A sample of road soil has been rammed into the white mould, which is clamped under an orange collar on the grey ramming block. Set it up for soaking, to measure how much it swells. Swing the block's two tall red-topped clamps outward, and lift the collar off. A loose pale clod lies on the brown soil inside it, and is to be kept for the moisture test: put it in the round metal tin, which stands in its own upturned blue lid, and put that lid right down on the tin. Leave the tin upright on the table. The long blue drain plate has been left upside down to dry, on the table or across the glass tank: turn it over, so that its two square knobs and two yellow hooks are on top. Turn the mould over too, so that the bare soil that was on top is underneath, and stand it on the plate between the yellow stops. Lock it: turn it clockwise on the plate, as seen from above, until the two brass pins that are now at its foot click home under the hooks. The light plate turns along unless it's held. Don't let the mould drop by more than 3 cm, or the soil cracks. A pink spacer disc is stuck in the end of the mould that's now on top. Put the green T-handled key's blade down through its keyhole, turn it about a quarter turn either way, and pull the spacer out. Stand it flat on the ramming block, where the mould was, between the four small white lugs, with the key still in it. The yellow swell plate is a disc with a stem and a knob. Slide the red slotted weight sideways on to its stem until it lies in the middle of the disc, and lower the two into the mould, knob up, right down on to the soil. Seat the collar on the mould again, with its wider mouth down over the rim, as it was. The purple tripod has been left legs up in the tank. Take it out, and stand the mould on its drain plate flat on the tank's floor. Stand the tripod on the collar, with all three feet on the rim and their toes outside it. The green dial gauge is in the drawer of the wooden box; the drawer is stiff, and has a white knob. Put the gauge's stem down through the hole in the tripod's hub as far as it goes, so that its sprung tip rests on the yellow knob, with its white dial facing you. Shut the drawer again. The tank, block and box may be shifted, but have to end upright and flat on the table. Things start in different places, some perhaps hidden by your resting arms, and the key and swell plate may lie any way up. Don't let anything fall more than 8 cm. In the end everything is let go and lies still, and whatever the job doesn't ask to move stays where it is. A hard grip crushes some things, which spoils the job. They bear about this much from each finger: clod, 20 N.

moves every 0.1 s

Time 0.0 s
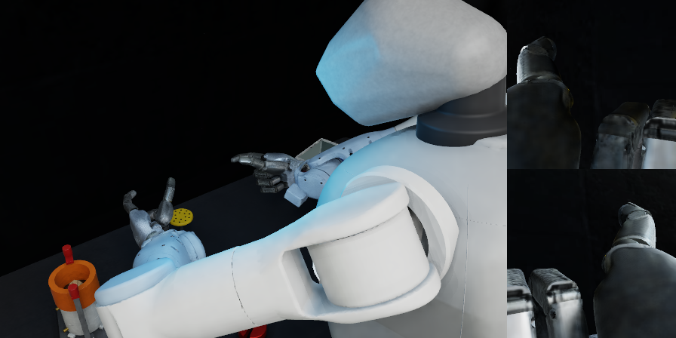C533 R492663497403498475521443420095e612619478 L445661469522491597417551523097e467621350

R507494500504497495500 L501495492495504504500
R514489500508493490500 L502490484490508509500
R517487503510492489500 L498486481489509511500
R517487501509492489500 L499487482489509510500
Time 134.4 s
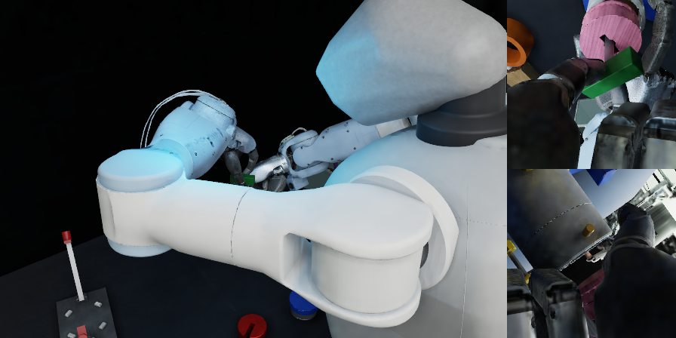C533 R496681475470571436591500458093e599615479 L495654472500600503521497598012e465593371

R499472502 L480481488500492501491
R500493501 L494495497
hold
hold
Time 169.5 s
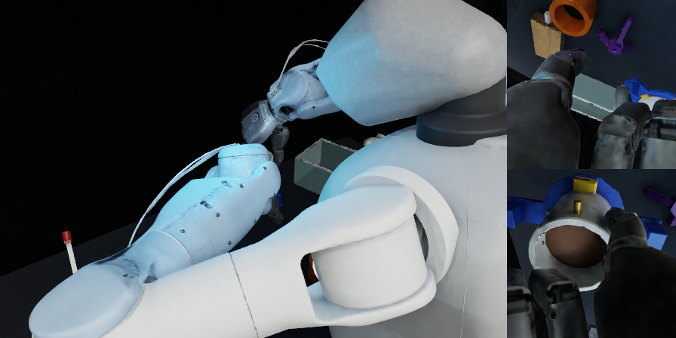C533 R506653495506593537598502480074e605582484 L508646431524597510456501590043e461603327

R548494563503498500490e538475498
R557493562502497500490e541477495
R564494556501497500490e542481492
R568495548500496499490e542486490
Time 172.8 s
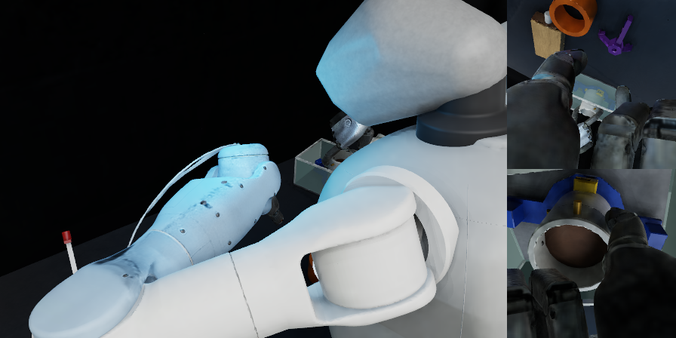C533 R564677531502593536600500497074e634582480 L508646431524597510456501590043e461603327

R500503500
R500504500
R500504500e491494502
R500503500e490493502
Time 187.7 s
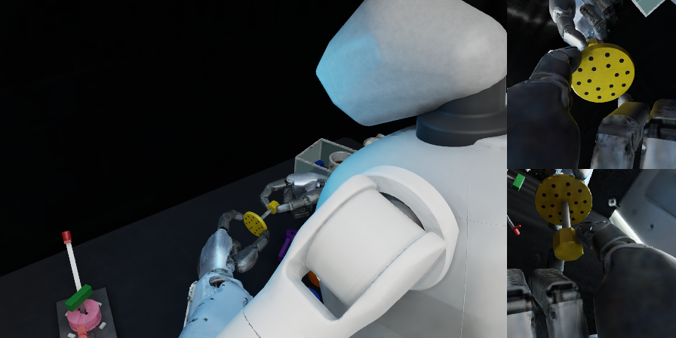C533 R512659452434513426570475433022e633623473 L500663438565521573425499566055e478628314

L500500500500500500491
hold
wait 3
L500500500500500500527
L500500500500500500527
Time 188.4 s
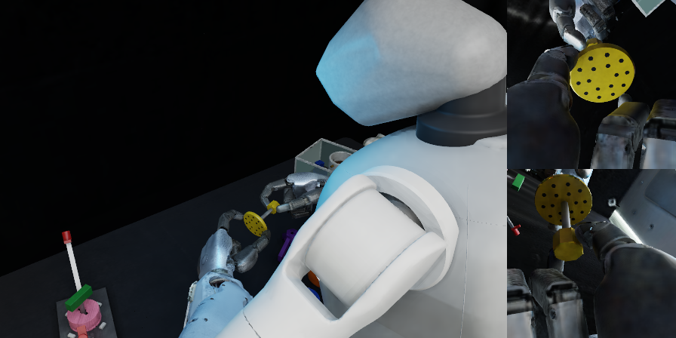C533 R512659452434513426570475433022e633623473 L500663438565521573425499566067e478628314

L500500500500500500515
hold
hold
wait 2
R505494505 L496491495
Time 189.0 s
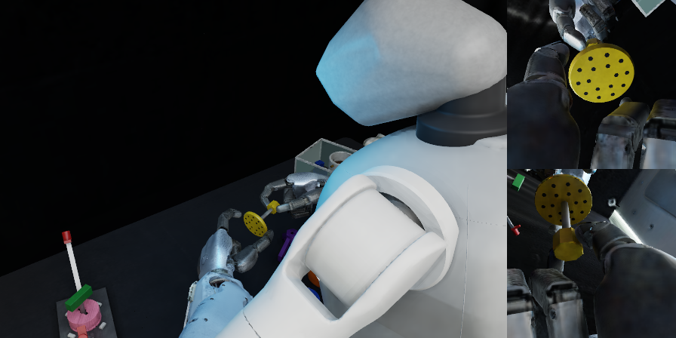C533 R512659453434513426570475433022e634622473 L500662437565521573425499566074e477627314

R509488510 L491482490
R510486513 L488480488
R511486512 L489480488
R507492507 L494488493
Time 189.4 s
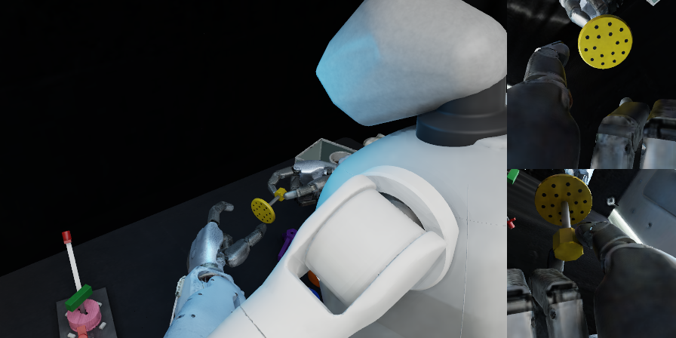C533 R516654457434513426570475433022e638618473 L496654433565521573425499566075e475620309

R502498503 L498497498
hold
hold
R485487499504498498490 L490489492496501505500
R470474497509496496490 L480479485493503509500
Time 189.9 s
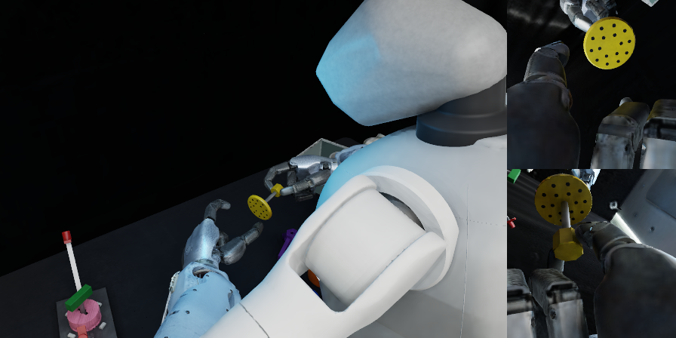C533 R514652458435516426570476433022e637617474 L494652432565525572426499567075e474617308

R465469496511496497490 L475475482492503510500
R465470496510496497490 L476475482491503510500
R480483497505498498490 L486486489495501506500
R495495499 L495496497
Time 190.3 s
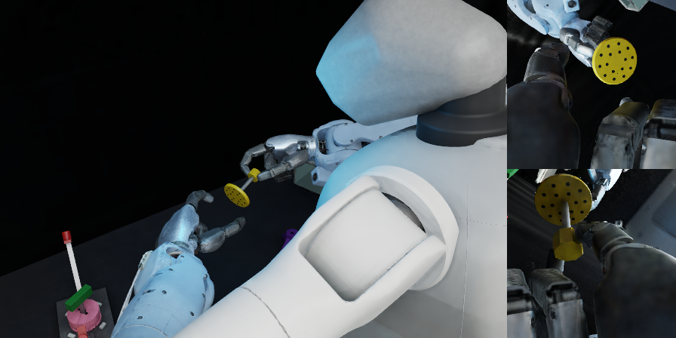C533 R501641456439528426573481434022e628616477 L486643425563540566429497570075e472601302

hold
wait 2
R499503498502499499490e498500501
R496509492505496497490e492501502
R493518484510492495490e485502503
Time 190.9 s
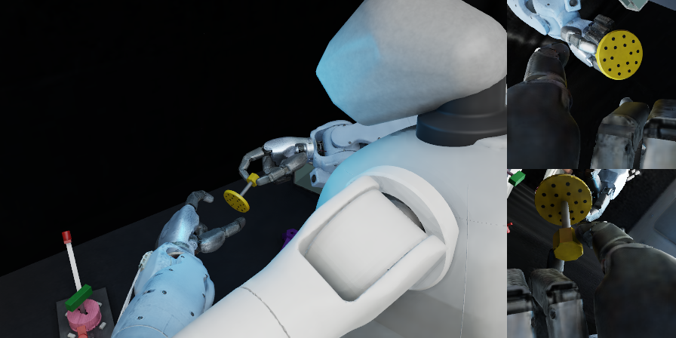C533 R501643455442532425574482435022e627616478 L486643425563540566428497570075e472601302

R492527478515488492490e479502504
R491535477519486490490e473501504
R491540479523485489490e469500504
R492544483527485488490e466498503
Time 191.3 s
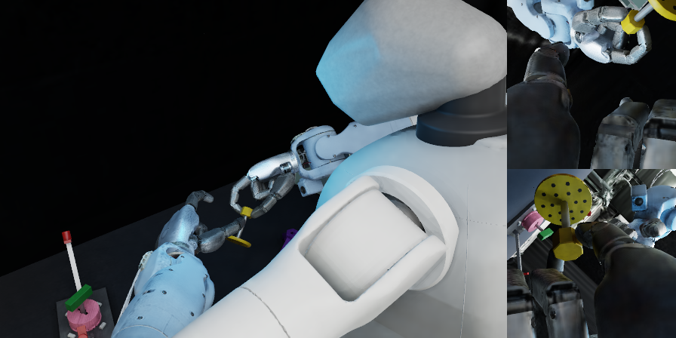C533 R497660445466565431585489448022e614616479 L486643425563540566428497570075e472601302

R492544491530485488490e464496503
R492541501532486489490e464494501
R492536510533488490490e465492500
R491529516532490492490e468491499
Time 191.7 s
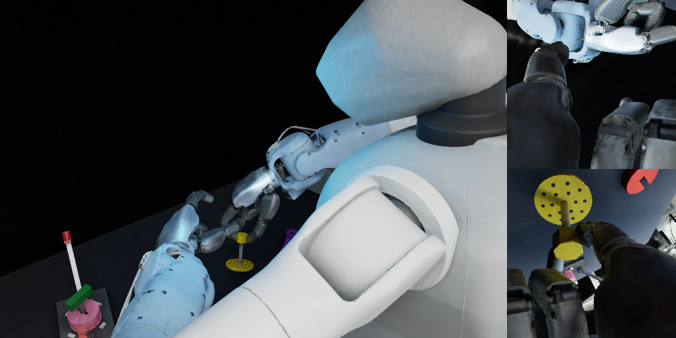C533 R493677447490594467592497462022e600613480 L486643425563540566428497570075e472601302

R490520519530492494490e471491498
R490512520526494495490e476492497
R492506517519495497490e482494497
R495503510511497498490e490496498
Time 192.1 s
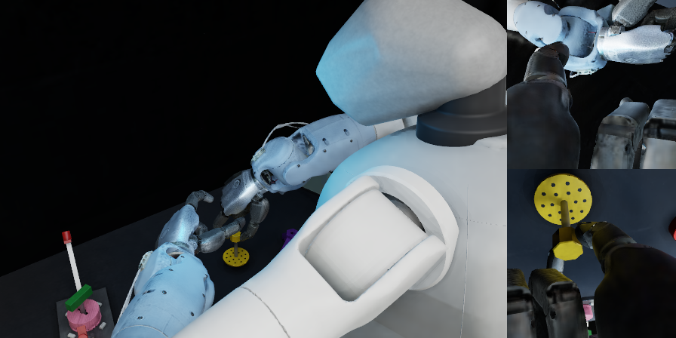C533 R490681454496600498595503469022e591610479 L486643425563540566428497570075e472601302

R498501504504499499490e496499499
hold
hold
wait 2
R500505500500501500490
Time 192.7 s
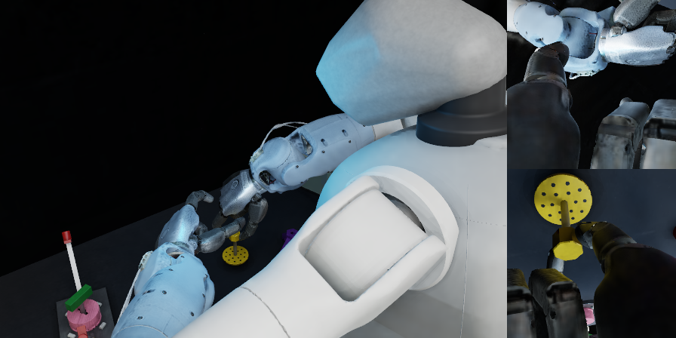C533 R489682455497600501595503470022e590610478 L486643425563540566428497570075e472601302

R500510500
R500507499500501501490
R500502499500501501523
R500500500500500500523
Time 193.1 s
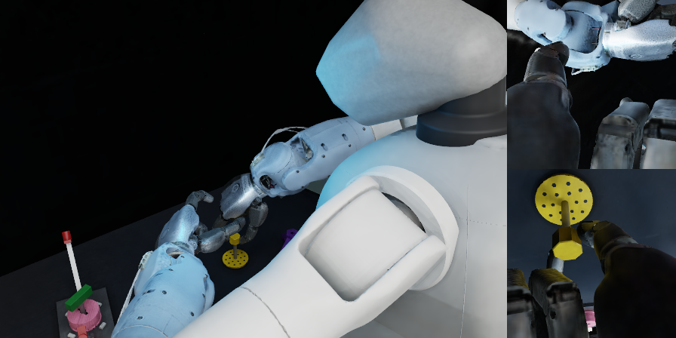C533 R489684455497600501595504469031e590612478 L486643425563540566428497570075e472601302

R500500500500500500514
hold
hold
hold
hold
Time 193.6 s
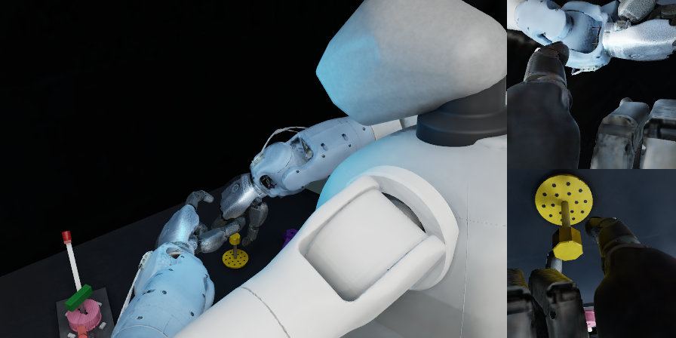C533 R489684455497600501595504469038e590612478 L486643425563540566428497570075e472601302

R500480500500500500536
R500460500500500500536
R499472501500500500519
R500493501
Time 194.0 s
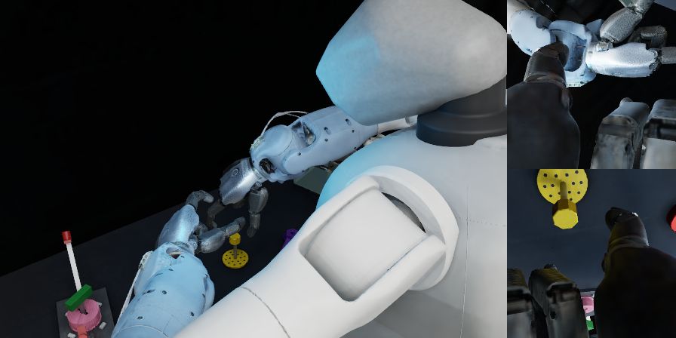C533 R489674454497600501595503469073e591608480 L486643425563540566428497570075e472601302

hold
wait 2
R502508486497499501500e500506498
R507525450491496502500e499522493
R515538410484493503500e499538486
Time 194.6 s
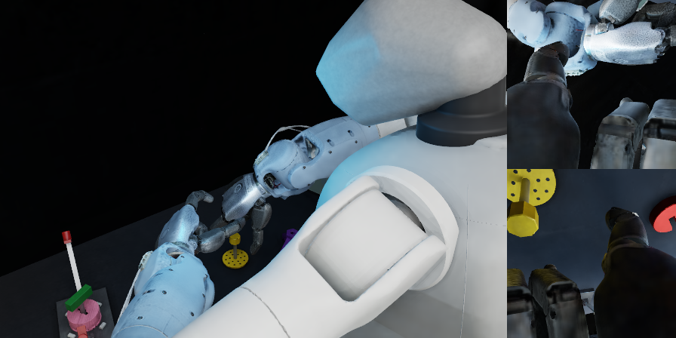C533 R492681440495599491596503472073e591614478 L486643425563540566428497570075e472601302

R522536390479493504500e501544481
R525524398479495503500e503540480
R518511433485498502500e503526486
R507503473494500501500e501510494
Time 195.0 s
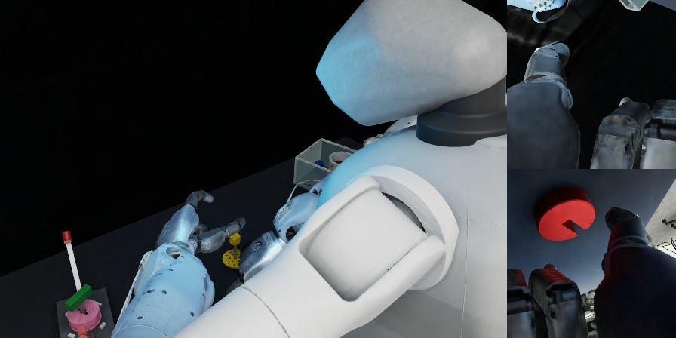C533 R500690406492594467597500477073e592627471 L486643425563540566428497570075e472601302

R501500495
hold
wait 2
R499505500
R499511500
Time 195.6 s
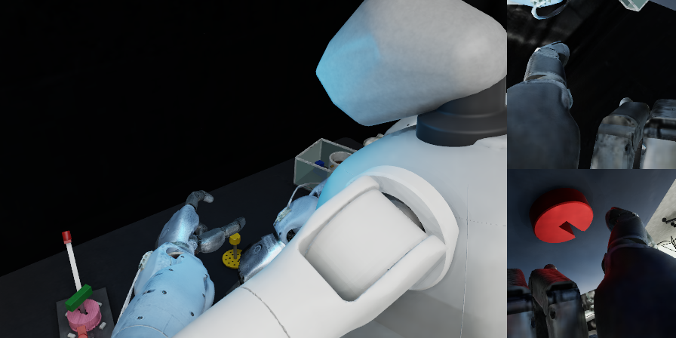C533 R500691405492594467597500477073e592628471 L486643425563540566428497570075e472601302

R499513500
R499511500
R499509499500499500500
R499509499
